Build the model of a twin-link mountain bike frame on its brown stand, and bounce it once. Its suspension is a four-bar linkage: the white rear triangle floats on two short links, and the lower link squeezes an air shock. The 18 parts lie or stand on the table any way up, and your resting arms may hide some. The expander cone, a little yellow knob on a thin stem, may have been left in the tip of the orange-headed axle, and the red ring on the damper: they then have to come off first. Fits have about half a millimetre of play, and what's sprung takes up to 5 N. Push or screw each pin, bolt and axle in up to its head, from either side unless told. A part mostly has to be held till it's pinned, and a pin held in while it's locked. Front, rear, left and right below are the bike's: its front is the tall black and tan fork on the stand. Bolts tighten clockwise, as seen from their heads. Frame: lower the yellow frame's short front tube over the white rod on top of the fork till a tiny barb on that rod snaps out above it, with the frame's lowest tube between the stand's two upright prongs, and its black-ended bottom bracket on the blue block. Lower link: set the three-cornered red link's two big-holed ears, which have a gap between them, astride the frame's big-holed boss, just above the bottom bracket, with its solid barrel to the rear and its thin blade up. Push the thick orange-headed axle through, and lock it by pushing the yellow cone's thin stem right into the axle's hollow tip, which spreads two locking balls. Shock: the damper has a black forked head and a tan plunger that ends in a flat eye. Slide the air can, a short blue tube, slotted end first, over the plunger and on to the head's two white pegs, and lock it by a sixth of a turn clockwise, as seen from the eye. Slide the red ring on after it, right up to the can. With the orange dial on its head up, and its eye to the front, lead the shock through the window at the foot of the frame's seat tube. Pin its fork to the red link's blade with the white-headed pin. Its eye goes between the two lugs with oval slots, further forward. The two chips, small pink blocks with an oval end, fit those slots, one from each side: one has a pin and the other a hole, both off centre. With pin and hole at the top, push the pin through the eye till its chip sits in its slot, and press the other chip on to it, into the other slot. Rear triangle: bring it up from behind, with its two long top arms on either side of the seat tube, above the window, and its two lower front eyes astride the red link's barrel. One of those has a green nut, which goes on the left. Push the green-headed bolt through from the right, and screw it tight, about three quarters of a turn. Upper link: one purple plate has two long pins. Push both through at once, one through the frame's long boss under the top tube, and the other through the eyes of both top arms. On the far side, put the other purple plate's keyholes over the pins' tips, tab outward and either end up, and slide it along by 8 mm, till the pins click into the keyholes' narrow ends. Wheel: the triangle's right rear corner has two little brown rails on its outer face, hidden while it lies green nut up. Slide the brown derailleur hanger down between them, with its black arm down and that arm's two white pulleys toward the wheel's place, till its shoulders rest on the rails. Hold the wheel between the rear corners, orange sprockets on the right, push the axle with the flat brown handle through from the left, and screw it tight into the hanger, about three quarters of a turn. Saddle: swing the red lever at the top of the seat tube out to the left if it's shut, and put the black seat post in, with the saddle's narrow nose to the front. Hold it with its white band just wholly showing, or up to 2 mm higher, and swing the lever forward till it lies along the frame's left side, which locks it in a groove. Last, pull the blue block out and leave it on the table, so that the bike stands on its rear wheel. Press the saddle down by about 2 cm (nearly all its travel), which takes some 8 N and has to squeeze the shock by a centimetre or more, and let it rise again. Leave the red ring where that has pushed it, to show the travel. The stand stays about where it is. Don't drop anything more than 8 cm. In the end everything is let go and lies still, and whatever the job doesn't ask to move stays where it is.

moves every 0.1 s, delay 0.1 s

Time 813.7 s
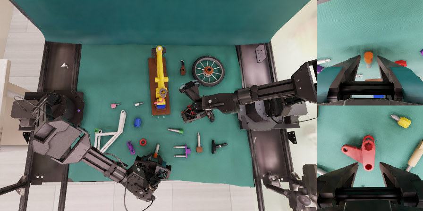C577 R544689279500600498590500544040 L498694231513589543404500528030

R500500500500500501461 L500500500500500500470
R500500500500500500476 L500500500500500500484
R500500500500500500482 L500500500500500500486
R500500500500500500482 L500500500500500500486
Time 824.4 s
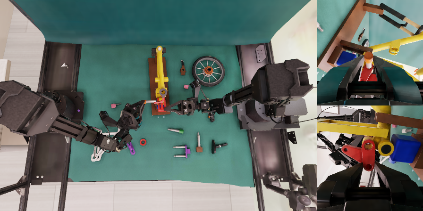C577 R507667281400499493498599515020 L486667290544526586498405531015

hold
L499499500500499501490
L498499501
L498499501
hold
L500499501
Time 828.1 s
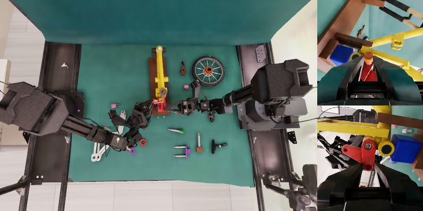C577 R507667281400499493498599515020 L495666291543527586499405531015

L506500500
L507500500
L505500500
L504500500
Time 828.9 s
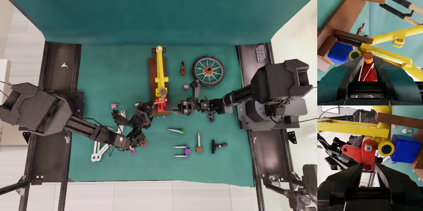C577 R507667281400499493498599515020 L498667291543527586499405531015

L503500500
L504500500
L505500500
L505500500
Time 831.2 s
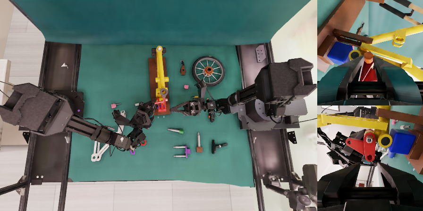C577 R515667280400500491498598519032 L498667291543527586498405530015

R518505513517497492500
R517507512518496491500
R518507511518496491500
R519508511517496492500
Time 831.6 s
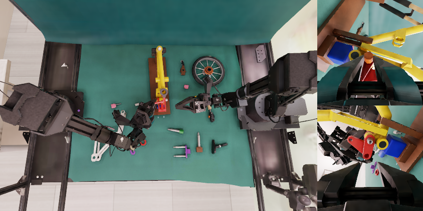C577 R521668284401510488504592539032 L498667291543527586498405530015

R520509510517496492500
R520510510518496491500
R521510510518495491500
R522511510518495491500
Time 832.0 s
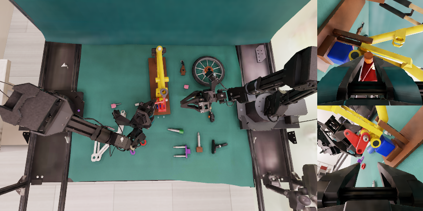C577 R527670287404523485509578562032 L498667291543527586498405530015

R523512511518495492500
R523512510517495492500
R524513510517495491500
R524513511517496491500
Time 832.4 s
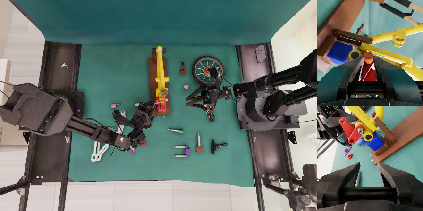C577 R533672290407533485510562578032 L498667291543527586498405530015

R524514511517496491500
R525514510517495491500
R525515510516495491500
R525514511516495491500
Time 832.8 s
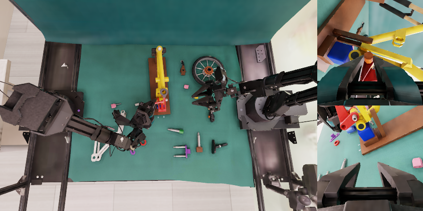C577 R541675294411544488508542591032 L498667291543527586498405530015

R526515511516496490500
R526515511516496490500
R524514510514496491500
R520512507509498493500
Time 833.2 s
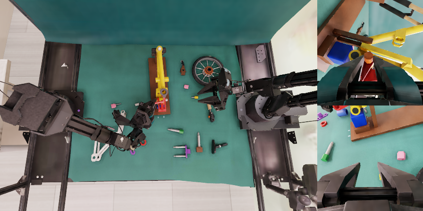C577 R548678297416554493504519598032 L498667291543527586498405530015

R517511506507499493500
R514510505506499494500
R513509505505499494500
R512509505504499495500
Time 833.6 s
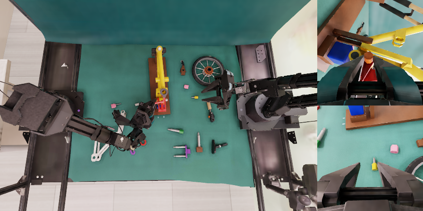C577 R553680299420560497501507600032 L498667291543527586498405530015

R510508504502500496500
R510508503502501496500
R510508503502501496500
R511508503503500495500
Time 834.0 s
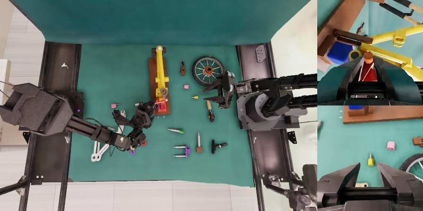C577 R556681301422562499499500600032 L498667291543527586498405530015

R509507503501501496500
R506506502499501497500
R504506500498502498500
R504506500498502498500
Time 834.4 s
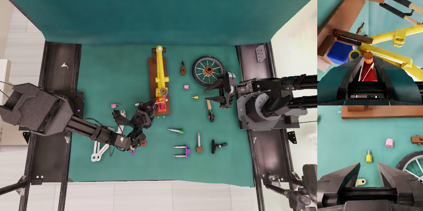C577 R557682302423564500498497600032 L498667291543527586498405530015

R503505500497502498500
R503505499497502498500
R503505500498502498500
R502503500
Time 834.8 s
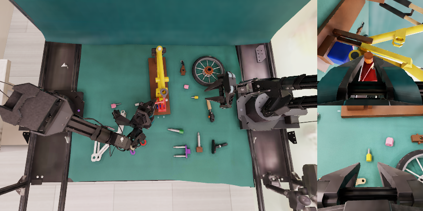C577 R558682302423564500499498600032 L498667291543527586498405530015

R501502500
hold
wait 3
R496505499499500498500
R491510500499501496500
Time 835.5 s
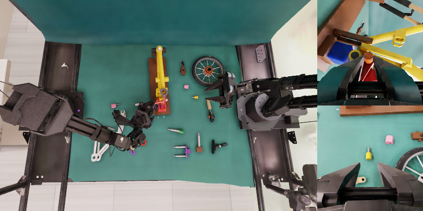C577 R558684302425566501501500600032 L498667291543526586498405530015

R487512500500500494500
R485511500501499494500
R489507501501499496500
R489505501
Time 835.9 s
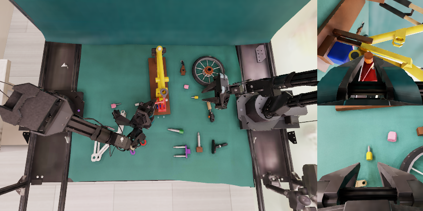C577 R555689301430572500501501600032 L498667291543526586498405530015

R489505502
R489504501
R489502500
R489501500
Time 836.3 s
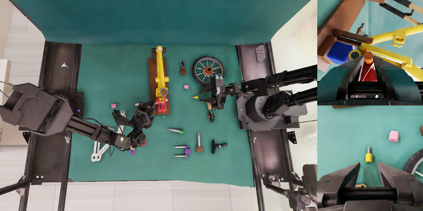C577 R553691302431573501502501600032 L498667291543526586498405530015

R490501500
R491501500
R491501500
R492499500
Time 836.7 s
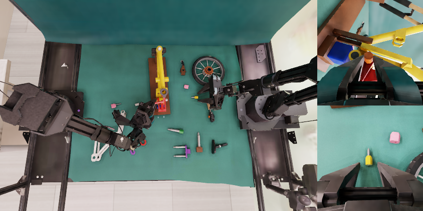C577 R551693302431573501502501600032 L498667291543526586498405530015

R493498500
R494497500
R496498499
R496497500
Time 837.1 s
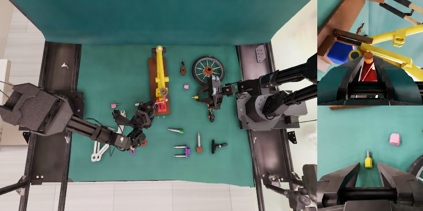C577 R551693302431572501502501600032 L498667291543526586498405530015

R496498499
R497498499
R497498499
R498498500
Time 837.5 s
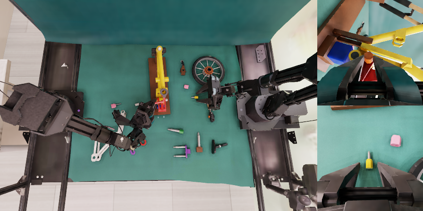C577 R550693301431572500501500600032 L498667291543526586498405530015

hold
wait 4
R500500500500500500468
R500500500500500500468
R500500501500501500482
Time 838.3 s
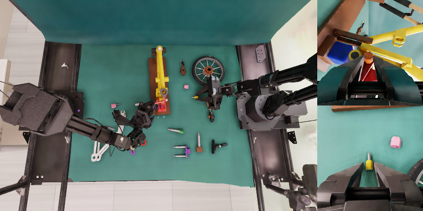C577 R550693301430571500500500600015 L498667291543526586498405530015

R500500500500500500489
R501500500500500500490
R501500500500500500490
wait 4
R500495501
R500490500
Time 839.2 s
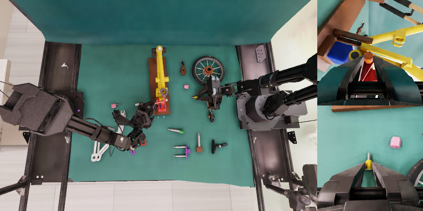C577 R549692301430571500500500600012 L498667291543527586498405530015

R501484500
R501480500
R493476501498500501490
R484472500496499503490
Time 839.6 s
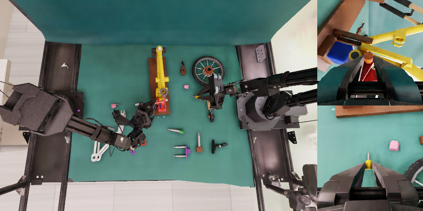C577 R549686301430571500501502600012 L498667291543527586498405530015

R471471498490498506490
R462472496486497507490
R460474493483496506490
R463476491482496504490
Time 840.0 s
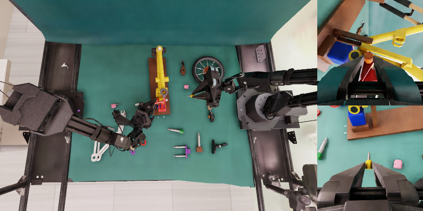C577 R540676298425565488499516599012 L498667291543527586498405530015

R468478490482495501490
R471479490481495499490
R475483492483495496490
R479485494485495494490
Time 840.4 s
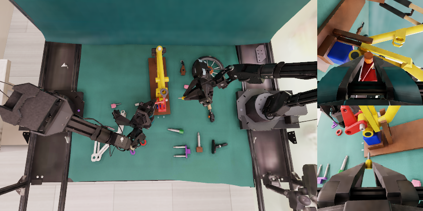C577 R529669294426559469494540591012 L498667291543527586498405530015

R483490497491497496490
R485495500497498499490
R487498502499499500490
R488497500
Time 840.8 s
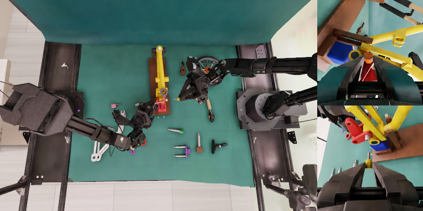C577 R524666293430559460493550586012 L498667291543527586498405530015

R488497499
R487497499500500500490
R489497500
R493498501
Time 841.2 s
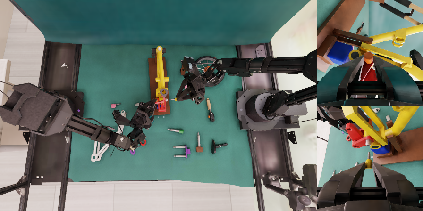C577 R521666292431559458492551586012 L498667291543527586498405530015

R495498502
R496498502
R496498502
R496497502
R497498501
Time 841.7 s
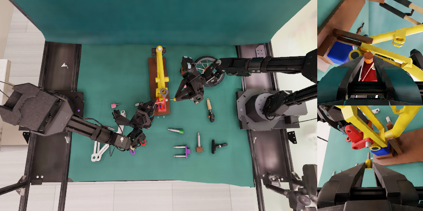C577 R521666292431559459492551586012 L498667291543527586498405530015

R498498500
hold
hold
hold
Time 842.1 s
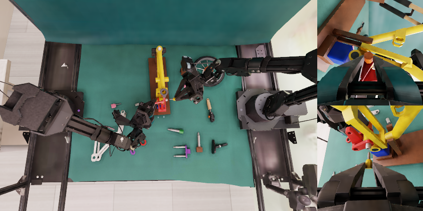C577 R520666292430559459492551586012 L498667291543527586498405530015

hold
R500499500500500499490
hold
R499499500
R497499500
R497500499
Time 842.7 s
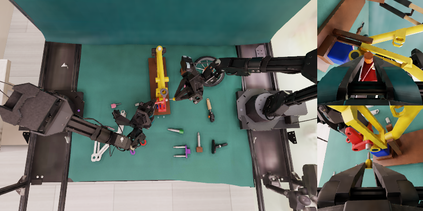C577 R520665292431559459493551586012 L498667291543527586498405530015

R497500500
R497501500
R498502500
R499502499
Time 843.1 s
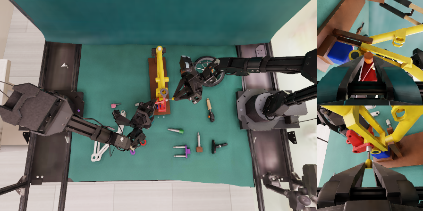C577 R519665292431559459492551586012 L498667291543527586498405530015

hold
hold
hold
hold
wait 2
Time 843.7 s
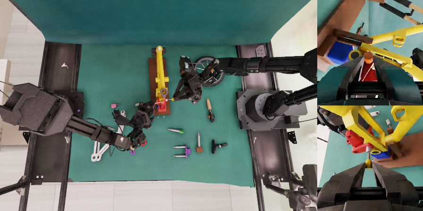C577 R518665292431560459493551586012 L498667291543527586498405530015

hold
R500500500500499499490
hold
R499500500
R498500499
R497500499
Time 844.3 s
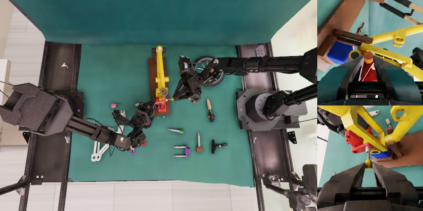C577 R518666292432560459493551586012 L498667291543527586498405530015

R496500500
R495500500
R495500500
R495500501
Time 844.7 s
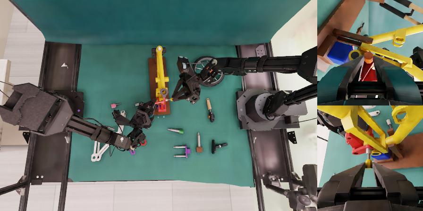C577 R517666292432560458492551586012 L498667291543527586498405530015

R495499501
R495499501
R494498501
R495499501
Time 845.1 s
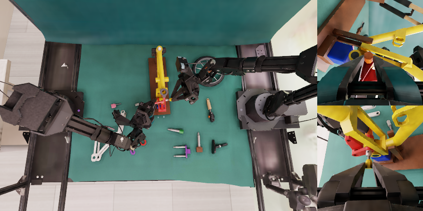C577 R516666292432560458492551586012 L498667291543527586498405530015

R496499500
R496499500
R496499501
R497499501
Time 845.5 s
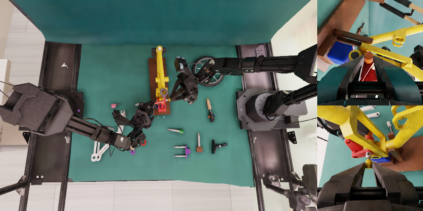C577 R515666292432560458492551586012 L498667291543527586498405530015

R498498501
R498498501
R498498501
hold
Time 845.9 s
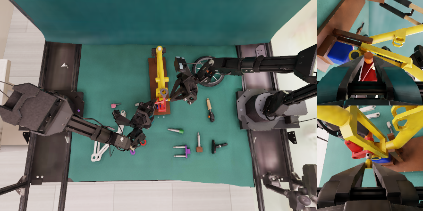C577 R514666292432560458493551586012 L498667291543527586498405530015

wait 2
R499499501
hold
L500499501
R499500500 L501498501
L502498501
R498500500 L502498501
R498500500 L503498500
R497500501 L504498500
R497500500 L504498501
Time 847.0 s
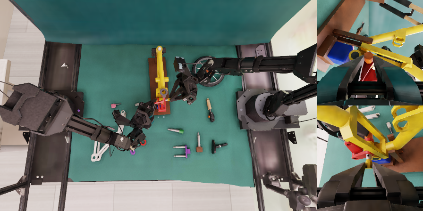C577 R514666292432560458493551586012 L498667291543527586499405530015

R500500500 L500500500
R500500500
hold
hold
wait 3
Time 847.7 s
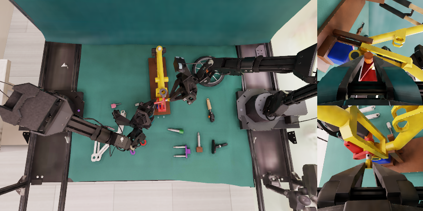C577 R514666292432560458493551586012 L498667291543527586499405530015

hold
hold
hold
hold
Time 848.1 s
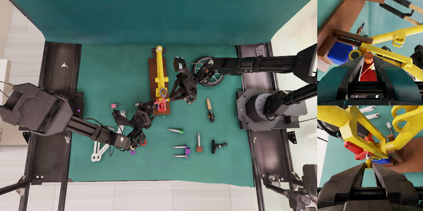C577 R514666292432560458493551586012 L498667291543527586499405530015

hold
hold
hold
R500500499500500500514 L500500500500500500514
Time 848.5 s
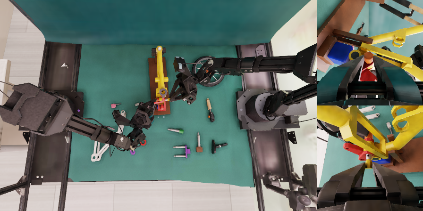C577 R514666292432560458493551586012 L498667291543527586499405530015

R500500499500500500514 L500500500500500500514
R500501500500500500511 L500500500500500500511
R502502499
R502502499
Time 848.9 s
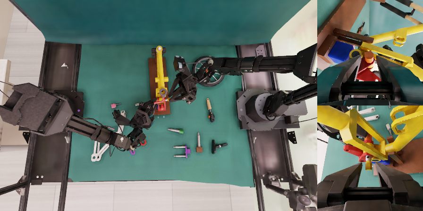C577 R513665292431560459493551586024 L498667291544527586499405531027

R502502498
R502502499
R502502499
R502502499
R502502498
R502502499
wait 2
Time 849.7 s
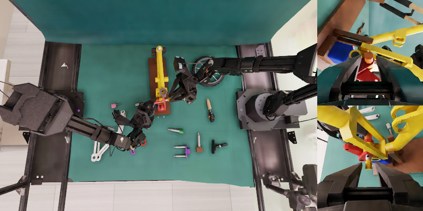C577 R514666292432560458493551586024 L498667291543527586499405530027

hold
R509492506 L496498493
R519483511 L493495485
R523486510505503499500 L487492477498500499500
R523495507511507498500 L484490471495500498500
R521508498516509498520 L484490479489498495500
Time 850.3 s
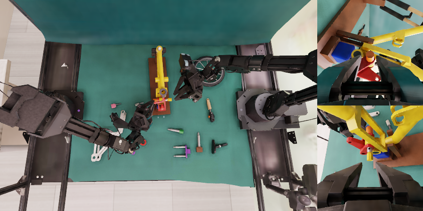C577 R520663293432562461494548587024 L495666288541528587498405531027

R518513493518509498520 L485493490484496492500
R513509497517510500512 L486495498481495491500
R508502505517512502500 L488496500480495491500
R501491515515515505500 L488497501480494491500
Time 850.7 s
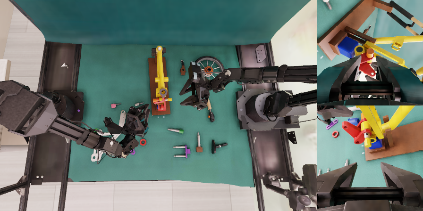C577 R526666292429569485506528596044 L490665284540541582487414550027

R496484519514516507500 L488498501481493492500
R496479522512517508500 L488498499481493492500
R497476523511517508500 L488498498481494491500
R501475522511517507500 L489497497481494491500
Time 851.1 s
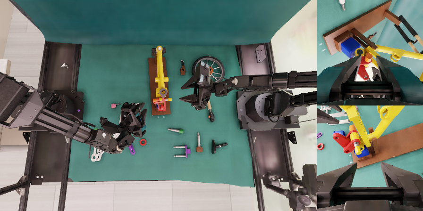C577 R525661298423564506520515597044 L486664284538553576475427564027

R504474522510518507500 L490497497481493491500
R508473521510519507500 L490497496481493491500
R511474521509519507500 L490497495481493490500
R515474521509519507500 L490497493481493490500
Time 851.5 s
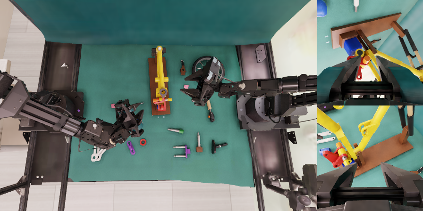C577 R527650305422554532542505591044 L482663283538566565460448576027

R518474521508520507500 L490497493481493490500
R522474520508520506500 L491496492481493491500
R525475519507520506500 L492496492481493491500
R529477519506521505500 L492495491481492491500
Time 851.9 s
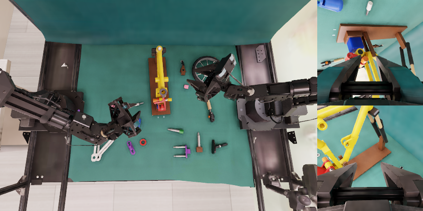C577 R534643311427545552559502581044 L479662281540573555450468580027

R532478518506521505500 L492495490481492491500
R535480516505521504500 L492495490481492491500
R537482514505521503500 L493495490482493491500
R527488510503515502500 L496497493487495494500
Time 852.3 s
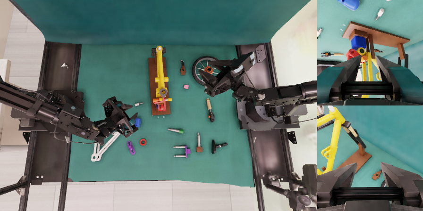C577 R547635317442538572579501562044 L476660278544580541439493579027

R518503499497511500500 L496498493487494494500
R514517490492510499500 L494498492484492494500
R507526482488508497500 L493499491482492494500
R501532477486506496500 L494500492483492495500
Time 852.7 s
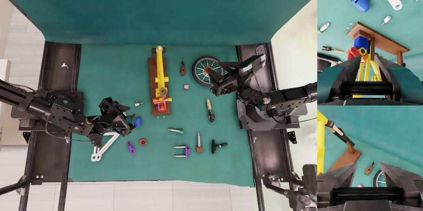C577 R553637315450544575585505553044 L474659276546582533433507574027

R498529480488504497500 L495501493486493496500
R497526479489504497500 L495501493487492496500
R498528477488505497500 L496501492486492496500
R498525477489504497500 L496501493487493496500
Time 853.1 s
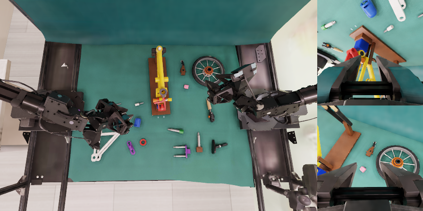C577 R554650306458560568588509547044 L472659274548585523427523564027

R500525476489505497500 L496500494486492496500
R501526474488506496500 L496499493485492496500
R502524475489506496500 L497499493486492496500
R504524474490506496500 L498499493486492496500
